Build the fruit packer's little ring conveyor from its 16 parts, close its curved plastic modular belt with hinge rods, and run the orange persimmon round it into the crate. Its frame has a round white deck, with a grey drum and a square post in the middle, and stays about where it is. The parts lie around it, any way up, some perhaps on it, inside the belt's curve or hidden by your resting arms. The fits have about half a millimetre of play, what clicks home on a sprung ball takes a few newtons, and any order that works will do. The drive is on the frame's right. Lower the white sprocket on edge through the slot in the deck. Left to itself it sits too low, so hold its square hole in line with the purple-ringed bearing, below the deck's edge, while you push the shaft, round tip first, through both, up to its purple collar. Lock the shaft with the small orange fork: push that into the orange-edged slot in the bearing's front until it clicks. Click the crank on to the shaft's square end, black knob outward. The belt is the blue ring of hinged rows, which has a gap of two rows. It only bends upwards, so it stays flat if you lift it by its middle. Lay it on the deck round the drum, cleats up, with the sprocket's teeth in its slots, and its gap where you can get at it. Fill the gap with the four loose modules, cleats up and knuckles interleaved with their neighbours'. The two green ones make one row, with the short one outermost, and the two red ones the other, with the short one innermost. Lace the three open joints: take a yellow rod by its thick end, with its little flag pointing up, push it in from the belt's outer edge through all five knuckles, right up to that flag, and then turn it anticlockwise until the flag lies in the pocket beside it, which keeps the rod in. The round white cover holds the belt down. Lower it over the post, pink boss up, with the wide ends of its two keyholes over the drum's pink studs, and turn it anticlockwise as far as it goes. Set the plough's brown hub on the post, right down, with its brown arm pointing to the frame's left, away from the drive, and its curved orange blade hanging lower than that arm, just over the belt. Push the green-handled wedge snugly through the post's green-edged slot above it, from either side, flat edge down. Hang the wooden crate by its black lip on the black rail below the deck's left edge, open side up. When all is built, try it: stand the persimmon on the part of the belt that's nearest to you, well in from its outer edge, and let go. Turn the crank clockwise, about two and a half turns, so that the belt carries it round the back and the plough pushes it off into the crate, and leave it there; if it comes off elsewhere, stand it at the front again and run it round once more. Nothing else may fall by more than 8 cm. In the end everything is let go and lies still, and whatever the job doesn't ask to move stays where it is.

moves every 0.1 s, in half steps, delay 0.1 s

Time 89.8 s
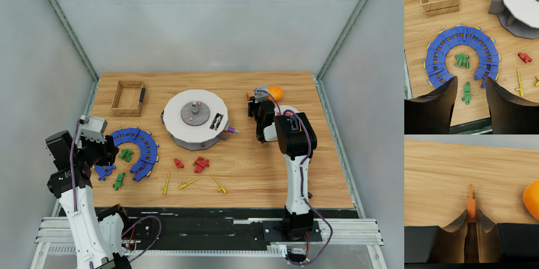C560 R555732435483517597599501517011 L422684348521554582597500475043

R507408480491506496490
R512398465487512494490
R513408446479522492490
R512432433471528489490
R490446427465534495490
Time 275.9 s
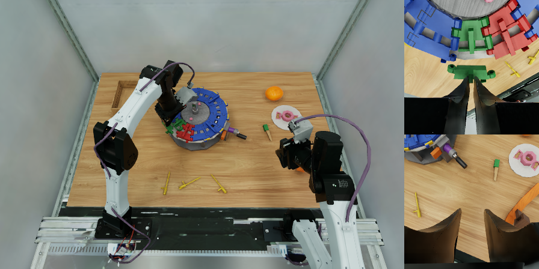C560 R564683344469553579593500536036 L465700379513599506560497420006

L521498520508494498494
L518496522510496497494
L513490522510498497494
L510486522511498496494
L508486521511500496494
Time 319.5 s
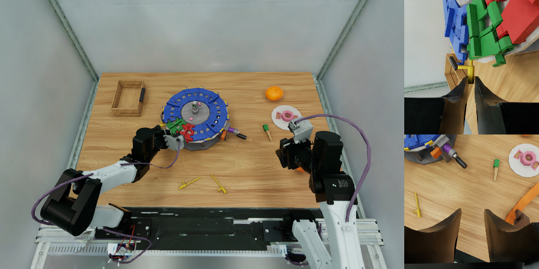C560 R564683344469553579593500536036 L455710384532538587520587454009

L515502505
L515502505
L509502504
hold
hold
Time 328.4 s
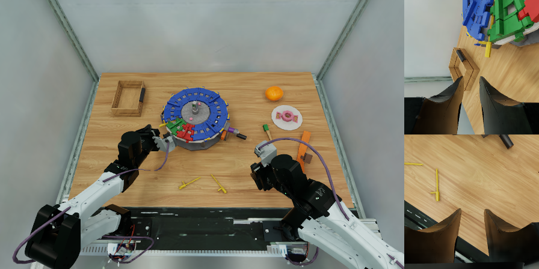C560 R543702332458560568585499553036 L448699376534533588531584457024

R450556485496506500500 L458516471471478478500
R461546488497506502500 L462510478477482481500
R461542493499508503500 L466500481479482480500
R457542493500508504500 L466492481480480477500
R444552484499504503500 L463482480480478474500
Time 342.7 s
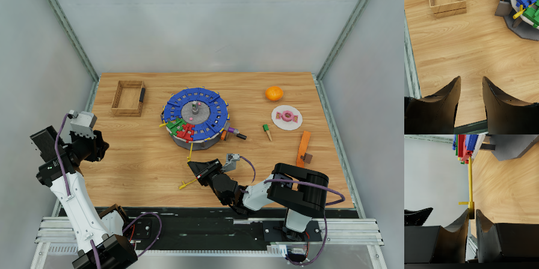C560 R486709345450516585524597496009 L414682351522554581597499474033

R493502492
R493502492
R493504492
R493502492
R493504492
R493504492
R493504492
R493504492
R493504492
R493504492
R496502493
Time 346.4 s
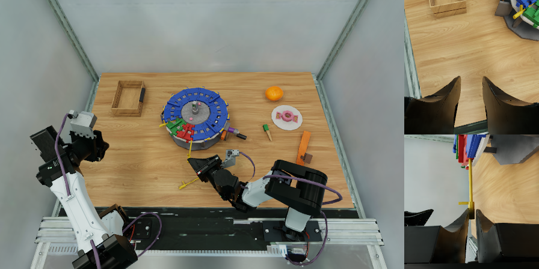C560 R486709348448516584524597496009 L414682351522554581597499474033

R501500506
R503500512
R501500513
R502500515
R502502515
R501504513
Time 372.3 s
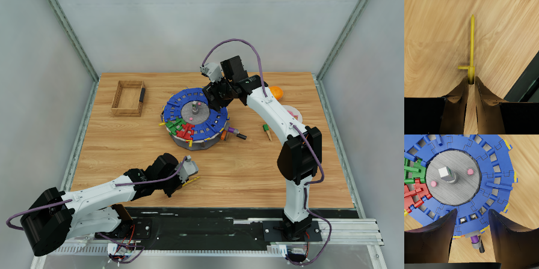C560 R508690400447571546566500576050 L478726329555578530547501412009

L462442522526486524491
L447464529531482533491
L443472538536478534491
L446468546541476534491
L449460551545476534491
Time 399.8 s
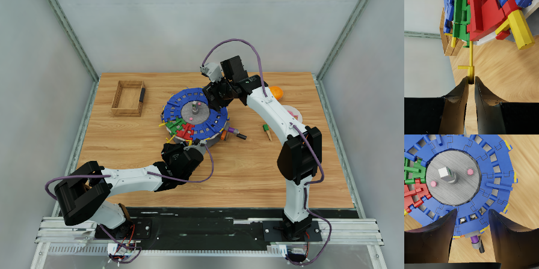C560 R508690400446571546566500576050 L464710365485538591540587471009

L510498513
L509498511
L510500513
L510500513
L509500511
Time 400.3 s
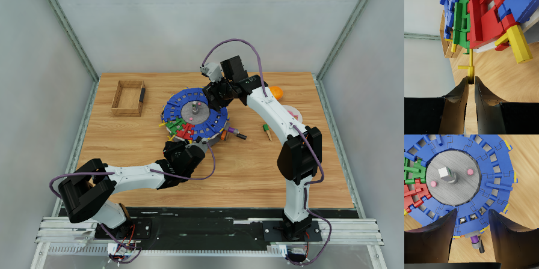C560 R508690400446571546566500576050 L465710367485538591540587471009

L507500508
L504500502
L504500502
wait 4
L504500502
L505500504
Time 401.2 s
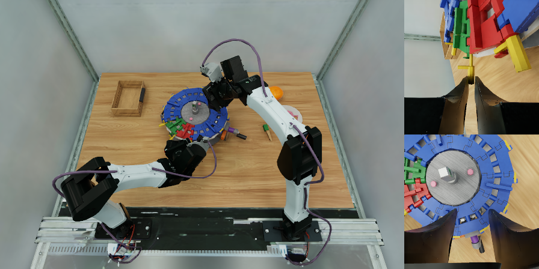C560 R508690400446571546566500576050 L466710368485538591540587471009

L507500508
L509500511
L510500513
L510500513
L510500513
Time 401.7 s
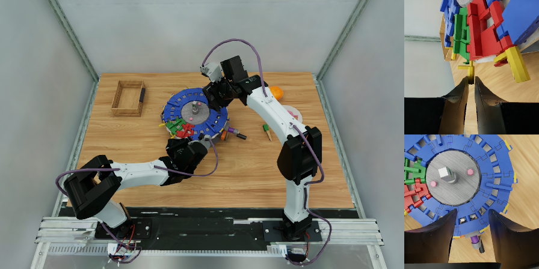C560 R508690400446571546566500576050 L467710369484538591540587471009

L512500512
L512500512
L511498510
L509498507
L507500505
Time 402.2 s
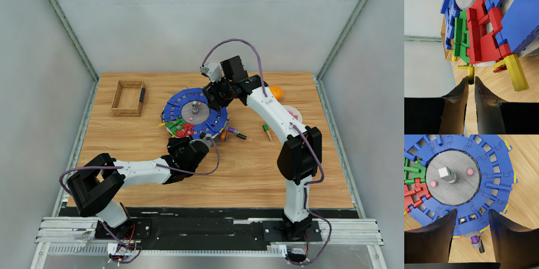C560 R508690400446571546566500576050 L468710371483538591539587471009

L506500503
L505500501
L504500500
L504500500
L504500500
L504500500
L504500500
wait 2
L503498501498502497491
L503498501496502493491
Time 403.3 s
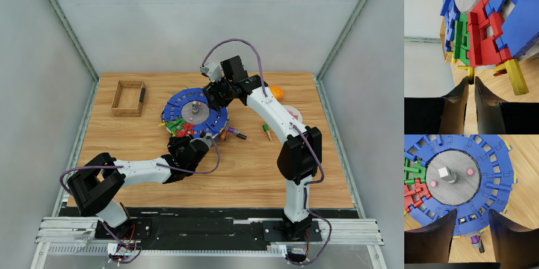C560 R508690400446571546566500576050 L468710371484538591540587470009

L503498501492502486491
L503498501486500480491
L503498501481500472491
L504498502478500466491
L504498502478502462491
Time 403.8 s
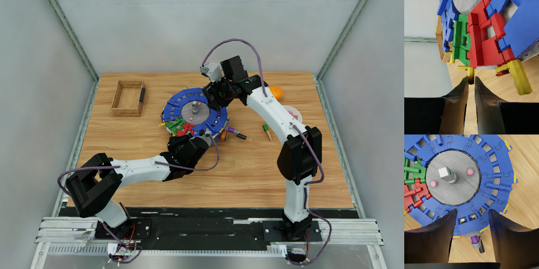C560 R508690400446571546566500576050 L468710371486545588545582465009

L504498502477500460491
L505498501477500460491
L507498500477500460491
L507498500479500459491
L507498500479500459491
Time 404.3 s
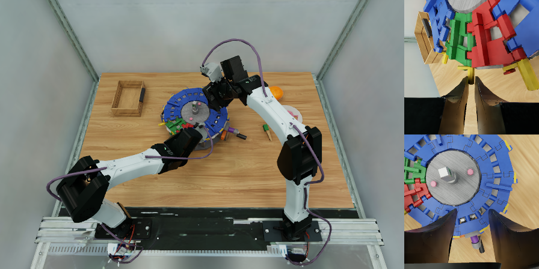C560 R508690400446571546566500576050 L468710371496559581558568454009

L507498500479498459491
L509496499479498459491
L509498499477498460491
L507496500479498459491
L507496500479498459491
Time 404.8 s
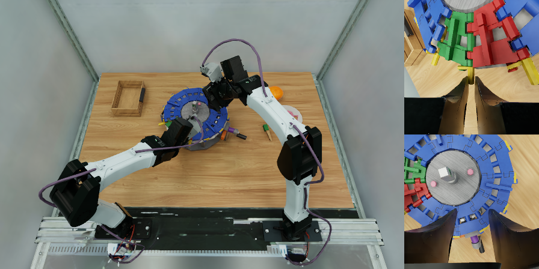C560 R508690400446571546566500576050 L468710371508569572569548446009

L509496499480498461491
L509496499478498462491
L509496499479498464491
L509496499479496464491
L509496499481496463491
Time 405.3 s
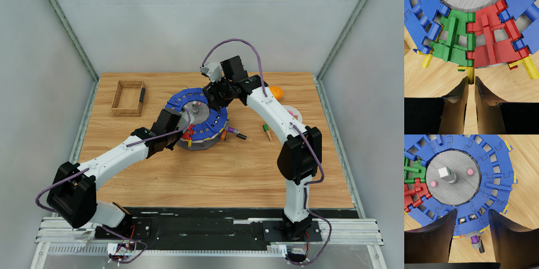C560 R508690400446571546566500576050 L468710371522576561576526440009

L509496499479496464491
L509496499479498464491
L509496499481498467491
L509496499484498472491
L509496499487498478491
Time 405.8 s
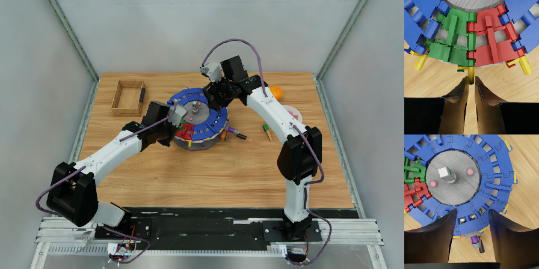C560 R508690400446571546566500576050 L469709371535578552579505439009

L507496500490496483491
L507496500492496486491
L507496500494496490491
L507496500498496492491
L507498500499496494491
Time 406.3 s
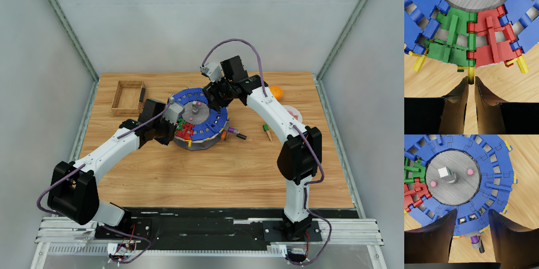C560 R508690400446571546566500576050 L469709371539578549580498440009

L507498500499498494491
L507498500499498494491
L507498500499498494491
L507498500499498494491
L507498500499498494491
L507498500499498494491
L507498500
L505498501
L505498501
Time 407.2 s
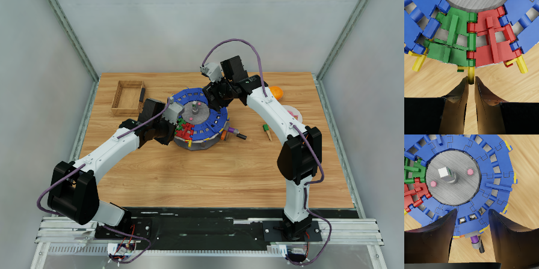C560 R508690400446571546566500576050 L469709371539578549580497440009

L503498501500498496516
L500500500501498497516
L501500502501500497514
hold
L495504496
L495506496
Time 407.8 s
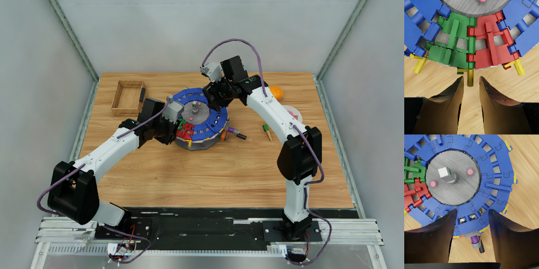C560 R508690400447571546566500576050 L470708372541577549580495441024

L494506494
L494506494
L494506494
L494506494
L494506494
L494506494
L494506494
L494506494
L494506494
L494506494
L494506494
L494506494
L494506494
L494506494
L497504495
L498500497
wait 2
L496496493
L493492488
L478478471
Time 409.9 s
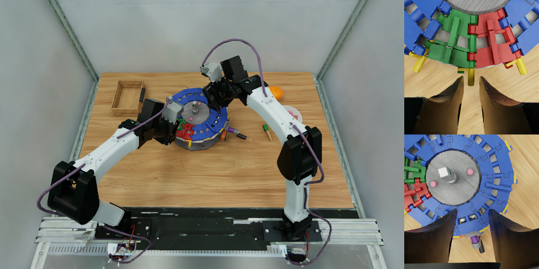C560 R508690400447571546566500576050 L469709371540577549580495441024

L465462456
L463448464515508505500
L471444478528516509500
L480456493537524516500
L482466506540526521500
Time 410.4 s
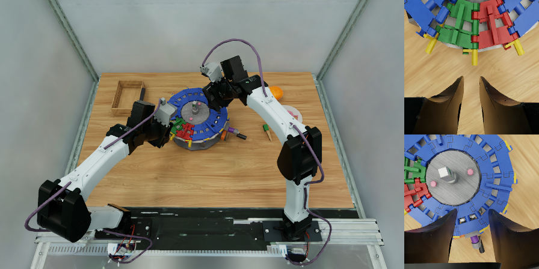C560 R508690400447571546566500576050 L463702365541574554578503437024

L484464521545528522500
L489456532552528521500
L491450536556528521500
L489446537558528520500
L490450538558528520500
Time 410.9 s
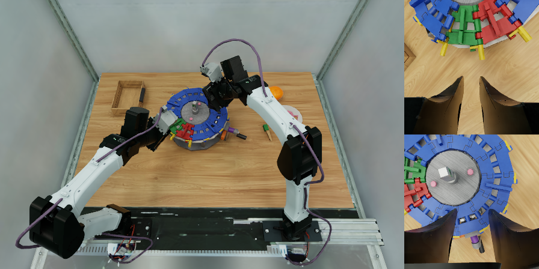C560 R508690400447571546566500576050 L460698367543565563564528428024

L488456539558528520500
L493470539558528520500
L496480537559530519500
L500490535559532519505
L501492537563534516505
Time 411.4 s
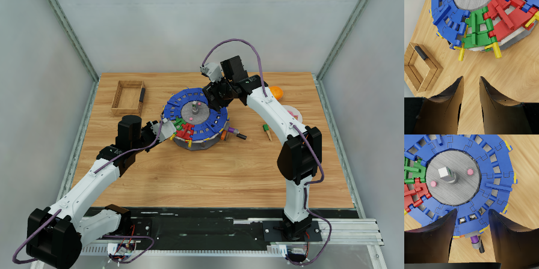C560 R508690400447571546566500576050 L455701370545553572547554430025

L504492539565534515506
L506490538566536514500
L513472534553528508500
L515472533551528507500
L514470531548526507500
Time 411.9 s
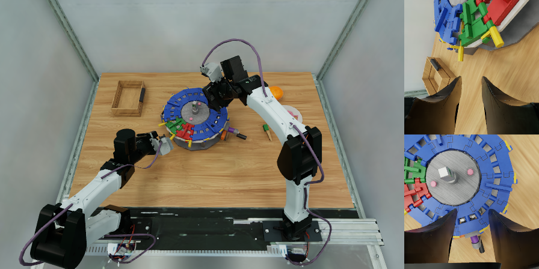C560 R508690400447571546566500576050 L453707374552539576530574440031

L511484526546524508500
L511484519535518505500
L513474518533518504505
L513468518534516503505
L507480517533516504500
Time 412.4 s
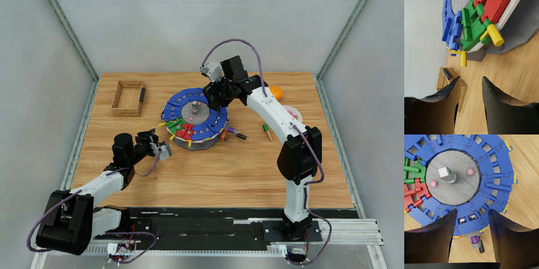C560 R508690400447571546566500576050 L452708377558529576521585451035

L506496510528516504500
L506492510528516504500
L509480511527514503500
L511472510522510501500
L511472507518508499500
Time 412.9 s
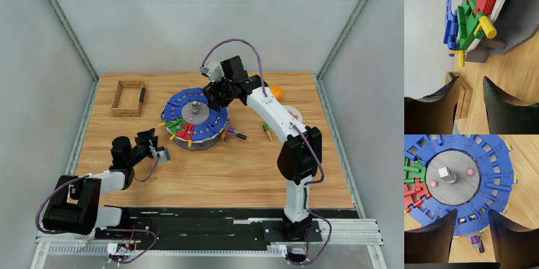C560 R508690400447571546566500576050 L452711378561525575515589458035

L509476504513506499500
L506484503509504499500
L506490503506504499500
L505492501
L505492501
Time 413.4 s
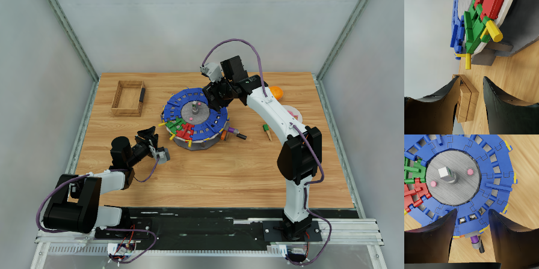C560 R508690400447571546566500576050 L452709379563522575514591461035

L505494501
L504494502
L504494502
L504494502
L505496501
L505494501
L505494501
L505496501
L505496501
L505496501
L505496501
L505496501
L505496501
L504496500
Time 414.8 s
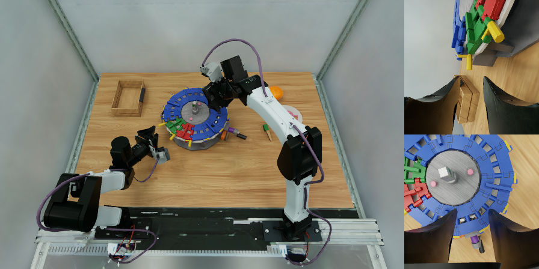C560 R508690400447571546566500576050 L452709379563521575514592462035

L503496501
hold
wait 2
L503500505
L505500513
L509502523
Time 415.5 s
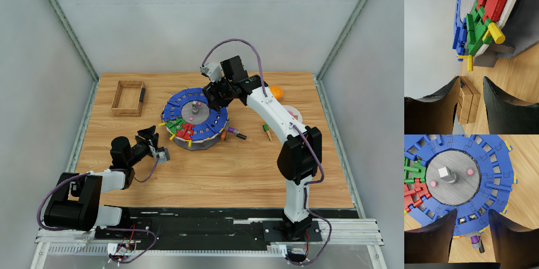C560 R508690400447571546566500576050 L453709379563521574514591462035

L512498532
L513488539
L513478541508498498500
L512474537508498498500
L510476533508496498500
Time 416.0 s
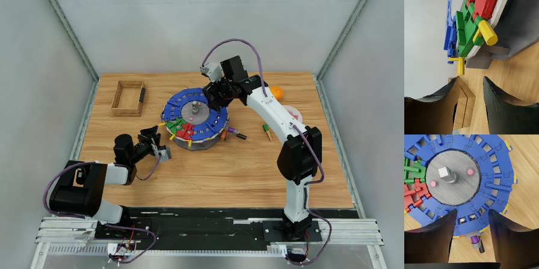C560 R508690400447571546566500576050 L454713382564523573514590459035

L508478533506496499500
L505480532506496499500
L508482533506496499500
L507482528505496497500
L506482522505496497500
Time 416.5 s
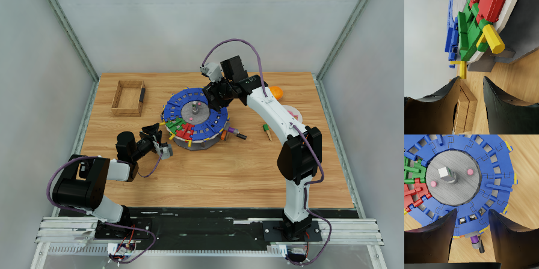C560 R508690400447571546566500576050 L455713385564523573513591460035

L502478520505496497500
L501478518505496497500
L501478518505496497500
L501480518505496497500
L501480518503496498500
L500480516503496498500
